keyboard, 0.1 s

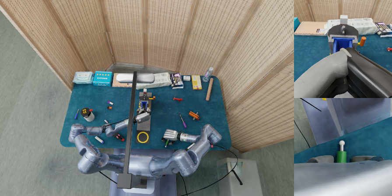R 159 1313 277, -20 86 -46, -92 0 40, 32, tips -10 100 121, -23 124 146, -29 85 92, -45 83 82, -60 78 70. L -22 1130 492, 4 49 87, 100 -3 -3, 54, tips -1 87 124, 15 131 146, 19 65 66, 34 65 59, 50 71 53. Camera 1322, 0 89 46, 100 0 0

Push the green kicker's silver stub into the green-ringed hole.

R> x32 L> z7
